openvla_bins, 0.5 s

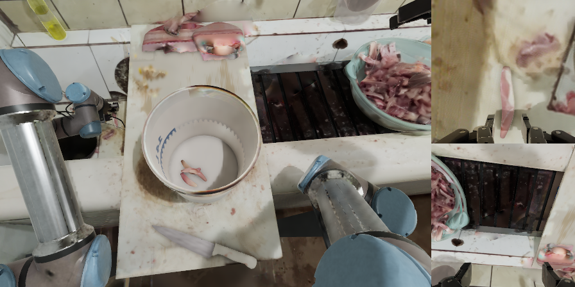R 416 -263 492, -13 -11 98, -98 17 -11, 87. L -517 -152 1124, -7 9 99, -96 25 -9, 36. Camera 758, 5 -38 -92

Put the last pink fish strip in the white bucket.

128 128 128 128 128 128 254 127 133 144 128 128 128 104
